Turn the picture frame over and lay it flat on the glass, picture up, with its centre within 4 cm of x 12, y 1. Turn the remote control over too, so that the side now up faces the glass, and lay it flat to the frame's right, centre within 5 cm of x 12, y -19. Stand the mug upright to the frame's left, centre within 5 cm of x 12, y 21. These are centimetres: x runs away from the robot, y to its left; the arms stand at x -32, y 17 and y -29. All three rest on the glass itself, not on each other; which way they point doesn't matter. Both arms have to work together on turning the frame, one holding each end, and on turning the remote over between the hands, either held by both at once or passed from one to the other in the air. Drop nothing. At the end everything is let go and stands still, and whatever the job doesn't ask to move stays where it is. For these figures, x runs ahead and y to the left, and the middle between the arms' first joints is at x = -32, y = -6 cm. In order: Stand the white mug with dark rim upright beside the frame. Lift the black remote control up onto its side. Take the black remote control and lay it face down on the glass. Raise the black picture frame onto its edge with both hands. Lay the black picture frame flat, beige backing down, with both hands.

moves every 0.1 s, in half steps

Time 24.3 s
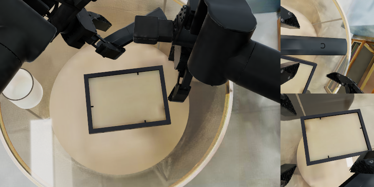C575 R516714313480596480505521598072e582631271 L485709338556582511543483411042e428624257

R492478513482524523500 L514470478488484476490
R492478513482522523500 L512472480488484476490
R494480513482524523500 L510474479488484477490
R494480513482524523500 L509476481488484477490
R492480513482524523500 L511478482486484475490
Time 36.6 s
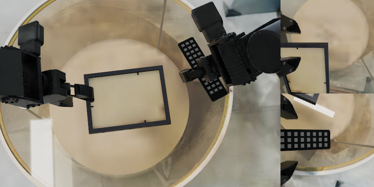C575 R537729328487595527590500544062e591640257 L463722305539592505592461510021e416632238

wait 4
R500482500
R500464500
R500454502
R502456502
R484468487491508506491
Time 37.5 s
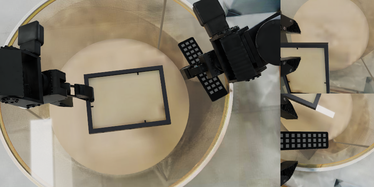C575 R536721327486596526590501543061e591640257 L463722305539592505592461510021e416632238

R466480472481514513491
R458488464477516516482e486500508
R462490465477516516487e496496509
R469490470479514515481
R461488467479514516487
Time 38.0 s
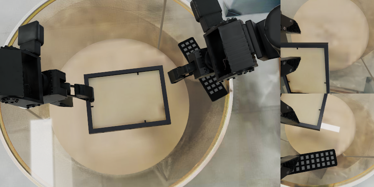C575 R525717318474596509593522529039e587641258 L463722305539592505592461510021e416632238

R479494480488510508491
R483498483488508508487e509494504
R476494477486510512490e513492506
R481498480486510508492
R490500488493504503500
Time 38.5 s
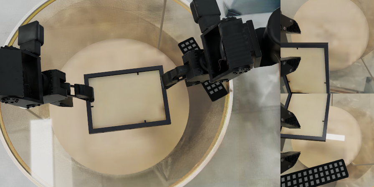C575 R519716313467594501593533519025e587641258 L463722305539592505592461510021e416632238

R495510493493504503494
R497514495493504505495
R496516497493504505500e508492510
R496512499495504503500e510490510
R498512498496504501500
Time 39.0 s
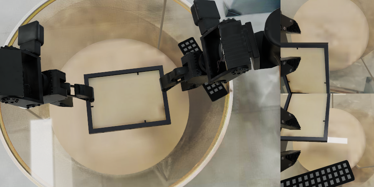C575 R518719311463593497592537514020e587640259 L463722305539592505592461510021e416632238

R497512495495504503500
R496512497495504505500
R498508498
hold
hold
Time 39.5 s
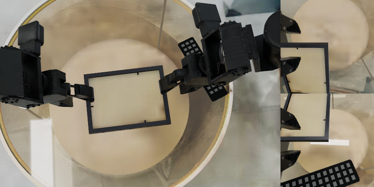C575 R517721311461592495591539511020e587640259 L463722305539592505592461510021e416632238

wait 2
R496508499 L500508498
R492516499 L502516498
R494512497 L500512498
R496510497 L505510497
R496512499 L506512499
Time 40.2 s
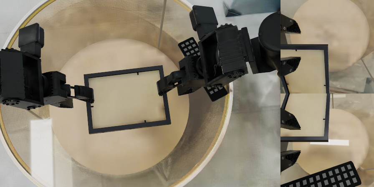C575 R516724310461592496591539511020e586640259 L463724305539592505592461510021e417633238

R494514497 L507514497
R496510499 L505512497
R498508500 L504510499
R500506500 L504508499
R500504500 L504504501
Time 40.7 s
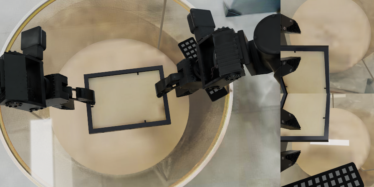C575 R515726310461592496591539511020e585640259 L463727304539592505592461510021e417633238

R502504500 L504504501
R500504502 L504504501
R502506500 L504504499
R502506500e505494507 L504506499
R502506498e505494507 L504506499
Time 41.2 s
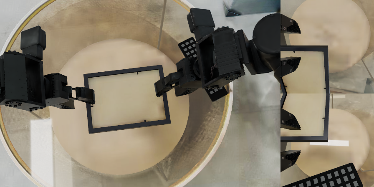C575 R515727310460592496591540511020e585640260 L463727305539592505591461510021e417633238

R505506497 L505504497
R505506497 L505504497
R503506496 L505506497
R503506496 L505506497
R505506497 L505504497
R505506497 L503504496
R505506497 L503504496
R505506497 L505504497
R505506497 L505504497
R505506497 L503504496
R505506497 L503504496
R505506497 L505504497
R501500496 L507500495
R499494496 L509494496
R493496495 L513496496
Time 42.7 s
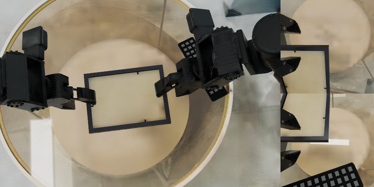C575 R514726310461592496591539511020e585640260 L464727304538592505592461510021e418633238

R488498498 L514498501
R490500498 L514498502
R494502499 L512498502
R492502499 L511498504
R490500498 L512498502
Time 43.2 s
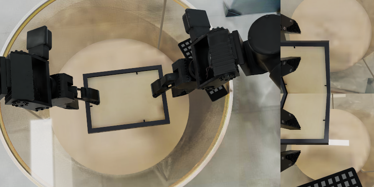C575 R512726310461592496591539511020e584640260 L466727304538592505592462510021e419634238

R490498498 L514496502
R486498498 L516496503
R484496497 L520496504
R480496496 L522496502
R481488494 L522488502
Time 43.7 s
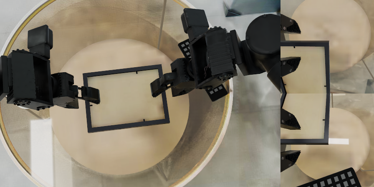C575 R512726310463593496592537511020e583640260 L466727305537593505592463510021e419634238

R483482495e505496505 L522482500
R483474495e509494506 L522474500501502494500
R482468497 L522468502501502492500
R480476496 L520476504501500494500
R480486496 L520484504
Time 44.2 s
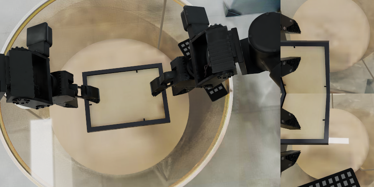C575 R512723310464593496592537511021e585639261 L466724305536593505593464510021e418634238

R482490497 L522488502501500494500
R482490497 L522488502501502494500
R482490497 L522490502501502492500
R482490497 L520490504501502492500
R482490497 L520490504501500494500
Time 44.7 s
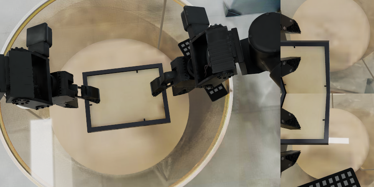C575 R512723310464593496592537511021e585639261 L466724305537593505592463510021e418634238

R482490497 L520488502
R482490497 L520488502
R482490497 L520490502501502494500
R482490497 L520490504501502494500
R482490497 L520490504501502494500
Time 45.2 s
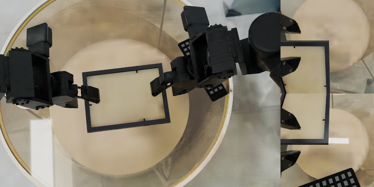C575 R512723310464593496592537511021e585639261 L466724304536593505593463510021e418634237

R482490497 L520490504501500494500
R482490497 L520490502501500494500
R482490497 L520490502501502494500
R482490497 L520490502
R482490497 L520490504
R482490497 L520492504
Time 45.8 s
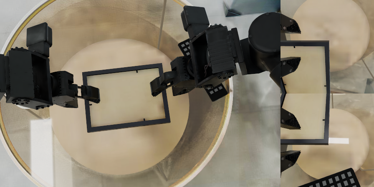C575 R512723310464593496592537511021e585640260 L466724305536593505592463510021e418634237

R482490497 L520492502
R482490497 L520492502
R482490497 L520492502
R483478493513498506500 L519480497515500497500
R484468489529498507500 L519468493531500499500
R481464480535498510500 L519466483537502499500
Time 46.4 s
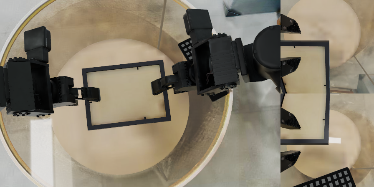C575 R513721311463593506592536514021e590641255 L466721305535592516593463507022e414636230

R480462476535496510500 L518468481537502499500
R480462476535496510500 L516470480535502500500
R478464476535496510500 L516472479535502500500
R480468474535496510500 L518474479535502500500
R481470472535496510500 L516476477535502500500
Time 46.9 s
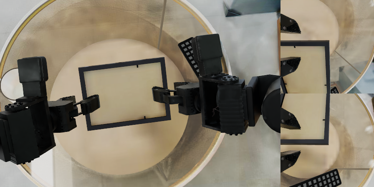C575 R513713309459583539591532528021e603644237 L466713303531582548594467494022e406635206

R479474468533496510500 L516478477535502500500
R479476468531494510500 L517480475534502502500
R481480468531494510500 L519484475534502502500
R483484469533496508500e514498435 L521486475535504500500
R482490464531496508500e507500436 L519492473533504500500
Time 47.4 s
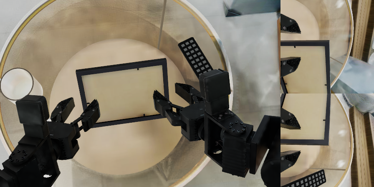C575 R513708306456564563589524539021e609642222 L466708301528563573596476484022e405632190

R482492464531496510500 L517494473532502502500e525506441
R481496468531496510500 L519498475532502502500e536514446
R483502469531496508500 L521500475533502500500
R483504469531494508500 L518500479534504502500
R486508467531494508500 L520504477534504502500
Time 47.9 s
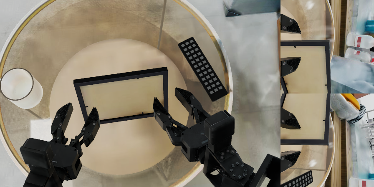C575 R512707303452538579588514546022e607644212 L466707297526538589597486478022e413636179

R485510471531496508500 L522508478534504502500
R485514471533496506500 L522510480534504502500
R487516473531494506500 L522512482532504504500
R486518475528494505500 L521512485530504503500
R487512483520496502500 L522508490522504502500
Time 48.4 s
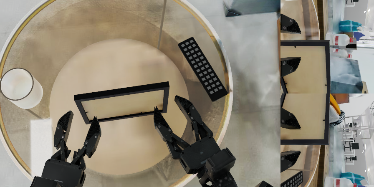C575 R512709300451513586587506549022e596649209 L466709294524514596597495476022e427644179

R487514483520496502500 L522508492522504504500
R487510483526494503500 L522506492526504505500
R486514485524494502500 L522510492524504504500
R488510490512496500500 L523504498514506502500
R487508492 L522502502504506503500
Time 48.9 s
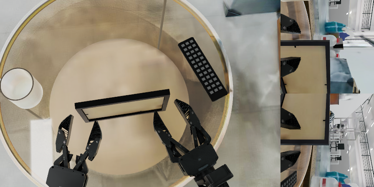C575 R512711299451497587587500549022e580653215 L466710293523497597597502477022e441652191

R486504489501494496500 L523500498500506502500
R486504489500494498500 L523502494500506500500
R486504487 L522502492500508500500
R486504487 L521502496500506500500
R486504489 L523502496500506502500
